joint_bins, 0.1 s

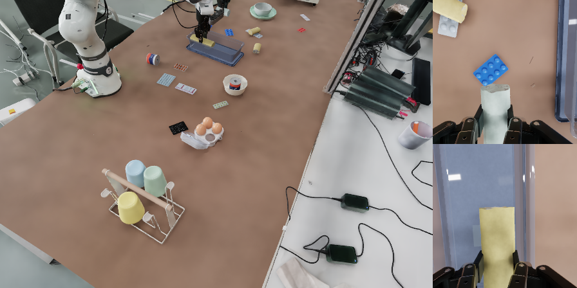R joints 35 25 28 -121 -18 141 78, 252 -15 65, 0 -2 -100, -5 -100 2, 39. L joints -21 -12 -31 -154 -10 144 -39, 262 216 135, 0 -2 -100, -5 -100 2, 32. Camera 884 -1138 848, -24 54 -81, 89 46 4

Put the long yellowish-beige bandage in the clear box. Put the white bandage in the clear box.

128 128 128 128 128 128 128 0 127 128 129 128 128 128 128 0
